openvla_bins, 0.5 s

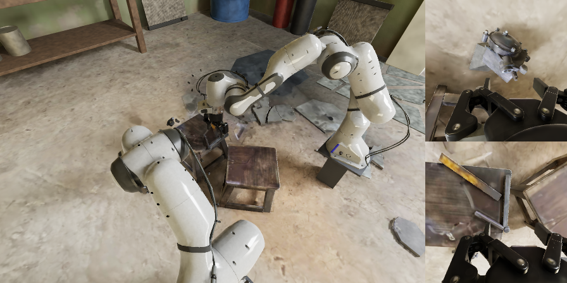R 16 -46 1200, 0 67 75, 75 50 -45, 89. L -345 147 1263, -11 46 88, -89 -45 12, 89. Camera 1214, 0 -67 -74

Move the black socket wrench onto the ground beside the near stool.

129 146 152 127 129 129 137 128 128 128 128 128 128 254
